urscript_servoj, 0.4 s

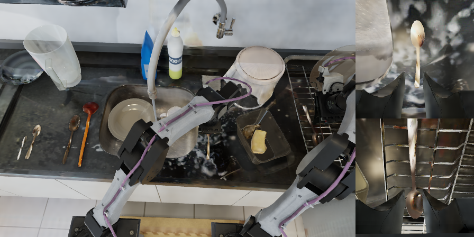R joints -34 117 110 -66 -10 -39, 363 -470 143, 34 -2 -94, 10 -99 5, 25. L joints -44 132 115 -61 -8 -42, 338 -101 55, 24 -5 -97, -3 -100 4, 25. Camera -32 0 849, 48 1 -88, 4 -100 1
servoj([-0.6017, 2.0351, 1.9204, -1.1556, -0.1765, -0.6844]) # right
rq_move(182) # right
servoj([-0.7714, 2.3032, 2.0072, -1.0650, -0.1325, -0.7370]) # left
rq_move(183) # left

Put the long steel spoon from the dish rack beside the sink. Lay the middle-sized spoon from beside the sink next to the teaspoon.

servoj([-0.6060, 2.0350, 1.9310, -1.1505, -0.1957, -0.6859]) # right
rq_move(181) # right
servoj([-0.7872, 2.3530, 2.0981, -1.0940, -0.1344, -0.7530]) # left
rq_move(180) # left
